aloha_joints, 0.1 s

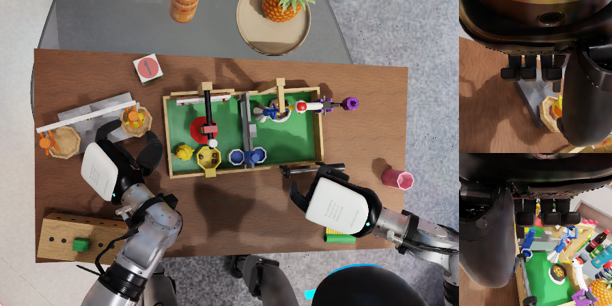R joints -23 -75 -25 -20 -59 -60 1, 216 -100 286, 33 17 -93, -19 -95 -24, 38, tips -30 -70 206, -29 -125 216, -11 -72 124, 12 -75 124, 33 -86 130. L joints -46 42 -17 -9 -56 46 67, 323 235 222, 63 -22 -74, 30 95 -2, 49, tips 3 70 202, 4 137 210, 10 76 122, 32 81 120, 54 87 122. Camera 314 189 1016, -4 -18 -98, 3 -98 18
[-0.802, 0.741, -0.300, -0.165, -0.974, 0.797, 1.167, 0.48, 0.003, 0.070, 0.202, 0.004, 0.137, 0.210, 0.010, 0.076, 0.122, 0.032, 0.081, 0.120, 0.054, 0.087, 0.122, -0.407, -1.312, -0.439, -0.344, -1.026, -1.048, 0.022, 0.36, -0.030, -0.070, 0.206, -0.029, -0.125, 0.216, -0.011, -0.072, 0.124, 0.012, -0.075, 0.124, 0.033, -0.086, 0.130]

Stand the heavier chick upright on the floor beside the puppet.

[-0.807, 0.742, -0.295, -0.167, -0.970, 0.796, 1.174, 0.55, 0.003, 0.071, 0.202, 0.004, 0.137, 0.209, 0.010, 0.076, 0.122, 0.032, 0.081, 0.120, 0.054, 0.087, 0.122, -0.407, -1.312, -0.439, -0.344, -1.026, -1.048, 0.022, 0.44, -0.030, -0.071, 0.206, -0.029, -0.124, 0.216, -0.011, -0.072, 0.124, 0.012, -0.075, 0.124, 0.033, -0.086, 0.130]
